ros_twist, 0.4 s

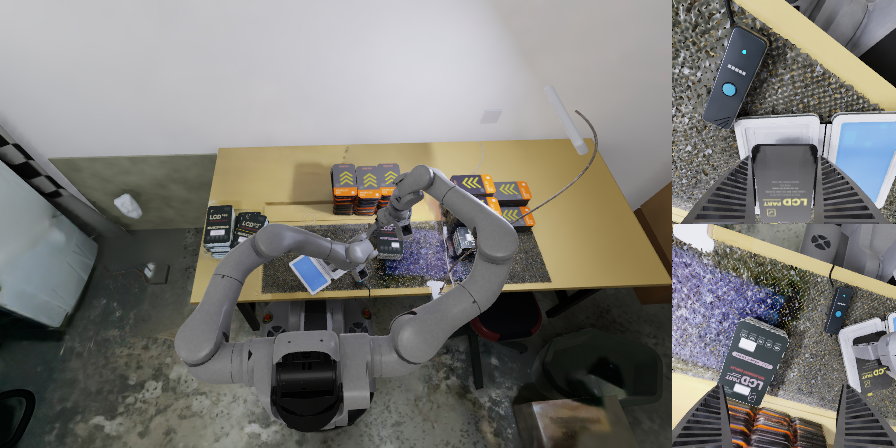R 518 -271 208, 19 6 -98, -29 96 0, 119. L 468 -94 48, 31 21 -93, -55 83 1, 65. Camera -170 -43 1379, 53 -3 -85, -5 -100 1

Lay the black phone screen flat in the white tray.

right_twist: {linear: {x: 0.004, y: 0.002, z: 0.006}, angular: {x: 0.00, y: -0.02, z: 0.00}}
right_gripper: {position: 0.119}
left_twist: {linear: {x: 0.001, y: -0.005, z: -0.008}, angular: {x: 0.00, y: 0.00, z: 0.03}}
left_gripper: {position: 0.058}
